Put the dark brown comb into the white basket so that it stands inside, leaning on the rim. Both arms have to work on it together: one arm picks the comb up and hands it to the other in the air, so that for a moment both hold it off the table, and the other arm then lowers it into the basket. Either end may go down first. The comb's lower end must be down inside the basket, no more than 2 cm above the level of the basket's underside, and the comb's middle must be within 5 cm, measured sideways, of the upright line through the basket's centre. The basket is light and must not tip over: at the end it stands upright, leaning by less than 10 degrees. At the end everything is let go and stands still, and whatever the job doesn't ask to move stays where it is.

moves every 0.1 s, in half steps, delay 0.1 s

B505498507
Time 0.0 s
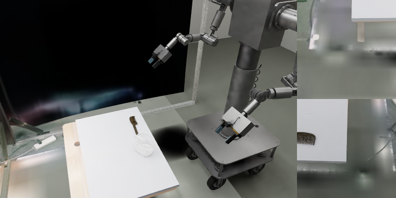C535 R505712669430566472464502593082e611676718 L597730490434570471464505593082e706679530 E500548

R498496499 L504502506 B509496508
R498496499 L505502504 B514495510
R499496502 B517494510
B518493511
L500502504 B518493511
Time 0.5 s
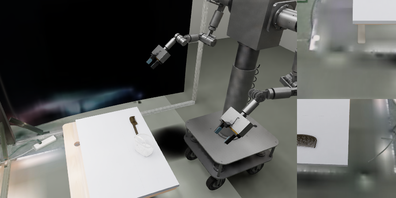C535 R501712666431566471462502593082e606676716 L596730489435570470463505593082e704679530 E500548

B518493511
B518493511
B518493511
B519493511
B519493511
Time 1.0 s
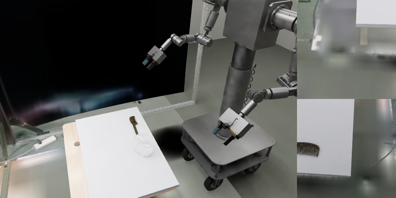C535 R494712661431566469460502592082e598676715 L594730487435570469461505592082e700679531 E500548

B519493512
B518493512
B518493511
B518493511
B518493511
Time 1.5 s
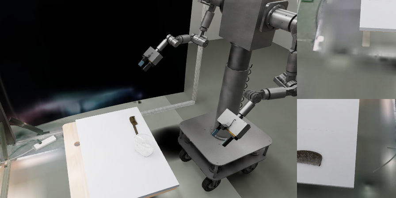C535 R486712656432566467457502590082e589676712 L591730484436570467458505591082e696679531 E500548

B518493511
B518493511
B518493511
B518493511
B518493512
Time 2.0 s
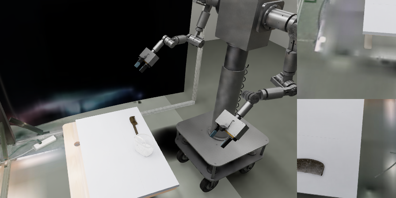C535 R479712650433566465455502589082e580676709 L588730482437570465455505589082e693679532 E500548

B518493512
B518493512
B518493511
B518493511
B518493511
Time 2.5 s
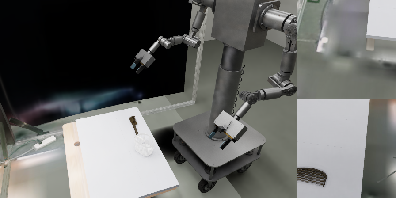C535 R473712645434566463453502588082e572676707 L586730479438570464453505588082e689679532 E500548

B518493511
B519493511
B519492511
B519492512
B518492512
